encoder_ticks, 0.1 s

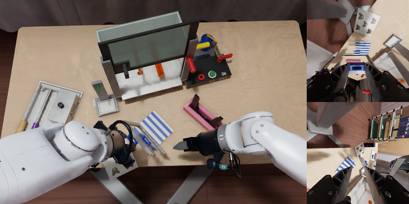R joints -40 -17 18 -118 -33 -43 23, 303 -79 163, 1 74 -67, -1 67 74, 29. L joints -61 -60 71 -132 54 -15 4, 324 60 225, 20 -42 -88, 79 60 -11, 34. Camera 174 7 990, 32 -2 -95, -5 -100 0
1595,1856,2252,705,1676,1555,2315,29,1356,1364,2856,542,2660,1880,2090,34

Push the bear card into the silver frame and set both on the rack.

1564,1857,2243,698,1629,1594,2256,30,1318,1273,2780,565,2415,1820,1941,0
